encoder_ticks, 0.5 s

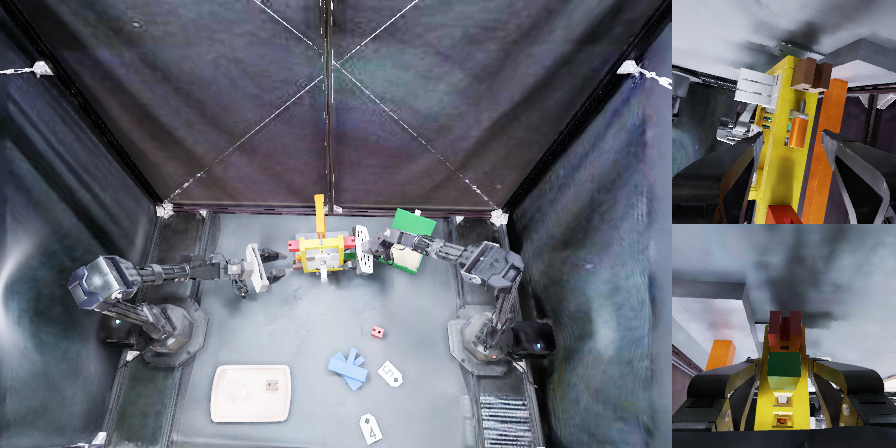R joints -41 15 22 -125 -35 -89, 227 -35 72, -6 64 -77, -99 -12 -3, 42. L joints 41 -5 60 42 -32 143, 192 127 111, 25 -84 -47, 91 37 -18, 44. Camera -241 -32 1236, 45 1 -89, 2 -100 0
1586,2220,2298,624,1651,1040,42,2514,1991,2736,2527,1680,3672,44

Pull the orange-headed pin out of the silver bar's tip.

1586,2220,2298,625,1651,1040,0,2676,2171,2714,2652,1309,3929,45
